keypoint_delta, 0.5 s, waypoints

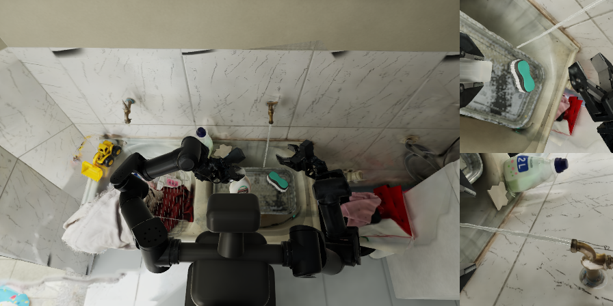R 238 1100 619, -60 41 68, 75 0 66, 71. L 37 1084 503, 60 76 26, 38 2 -92, 23. Camera 1326, 0 87 49, 100 0 0

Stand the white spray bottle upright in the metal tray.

R500498500498505497505504503 L567529469488501524504503480
